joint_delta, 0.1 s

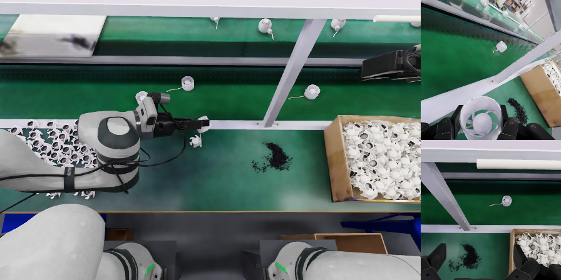R joints -3 -65 -9 -162 -5 128 -6, 353 -305 415, 52 -1 -86, -2 -100 -1, 89. L joints -96 -75 114 -157 -9 183 64, 434 39 98, 30 -86 -41, -51 -51 69, 52. Camera 76 27 720, 43 -2 -90, -1 -100 2

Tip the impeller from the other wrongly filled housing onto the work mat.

R500500500500500500500501 L414518515586554465566460
